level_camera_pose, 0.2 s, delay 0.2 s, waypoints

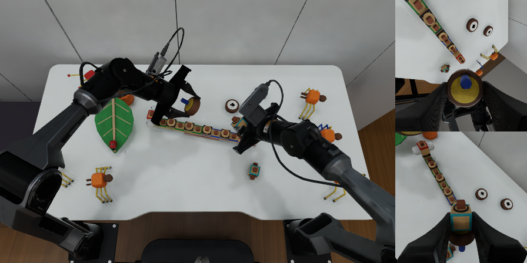R 132 655 289, -36 80 47, 66 -13 74, 31. L -15 608 326, 69 73 1, 51 -50 70, 52. Camera 854, 1 93 38, 100 -1 0
R533664322464580547566487574031 L496652332569573501551450570052

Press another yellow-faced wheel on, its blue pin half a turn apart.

R533663322466579551546466582000 L509653328574567498538460583011
